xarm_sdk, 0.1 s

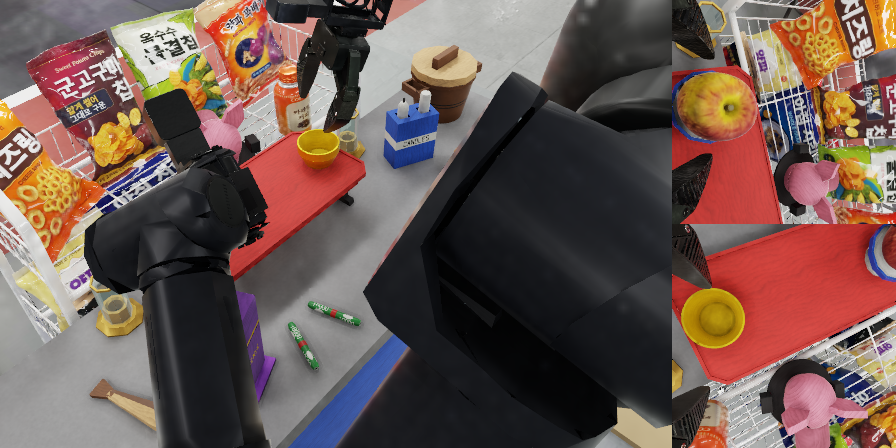R 522 -182 145, 21 26 -94, 89 -45 7, 94. L 514 99 148, 68 -20 -70, -29 -96 0, 94. Camera -13 426 726, 44 -55 -71, -78 -62 0
right.set_servo_cartesian([521.8, -181.9, 145.1, 175.5, -18.9, 64.6])
right.set_gripper_position(850)
left.set_servo_cartesian([514.3, 98.7, 147.6, -179.6, -45.3, -17.1])
left.set_gripper_position(850)

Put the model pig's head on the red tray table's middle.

right.set_servo_cartesian([542.3, -164.0, 135.7, 173.1, -26.0, 53.0])
right.set_gripper_position(849)
left.set_servo_cartesian([494.4, 105.2, 167.9, -179.8, -45.5, -16.8])
left.set_gripper_position(847)
